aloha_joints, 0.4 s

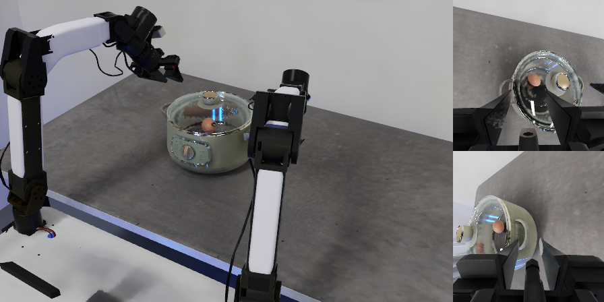R joints 19 112 92 -27 -23 33, 480 -76 141, 45 55 -70, 4 -80 -60, 33. L joints -9 99 95 -45 10 -13, 460 203 221, 59 -27 -76, -6 -96 29, 55. Camera -586 -576 842, 72 42 -55, 50 -86 0
[-0.158, 1.722, 1.661, -0.786, 0.181, -0.235, 0.62, 0.328, 1.947, 1.607, -0.473, -0.396, 0.579, 0.38]

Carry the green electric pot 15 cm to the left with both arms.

[0.016, 1.755, 1.560, -0.770, 0.423, -0.235, 0.63, 0.328, 1.947, 1.607, -0.473, -0.396, 0.579, 0.37]
